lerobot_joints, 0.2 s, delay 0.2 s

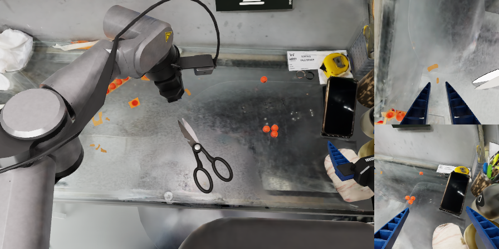R joints 18 -22 -32 -142 123 -70 71, 346 -312 153, 79 22 -57, 27 -96 1, 101. L joints -82 28 -72 -41 -84 -67 -41, 507 73 31, 6 -25 -97, -97 -23 0, 26. Camera 134 34 791, 35 1 -94, 3 -100 0
{"right_j1.pos": 17.7, "right_j2.pos": -22.3, "right_j3.pos": -31.8, "right_j4.pos": -142.3, "right_j5.pos": 123.4, "right_j6.pos": -70.0, "right_j7.pos": 71.0, "right_grip.pos": 100, "left_j1.pos": -81.9, "left_j2.pos": 27.7, "left_j3.pos": -72.4, "left_j4.pos": -41.4, "left_j5.pos": -83.6, "left_j6.pos": -67.1, "left_j7.pos": -40.8, "left_grip.pos": 26}

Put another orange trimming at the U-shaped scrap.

{"right_j1.pos": 17.7, "right_j2.pos": -22.3, "right_j3.pos": -31.8, "right_j4.pos": -142.3, "right_j5.pos": 123.4, "right_j6.pos": -70.0, "right_j7.pos": 71.0, "right_grip.pos": 100, "left_j1.pos": -81.7, "left_j2.pos": 27.2, "left_j3.pos": -72.6, "left_j4.pos": -40.4, "left_j5.pos": -83.4, "left_j6.pos": -66.7, "left_j7.pos": -40.3, "left_grip.pos": 26}
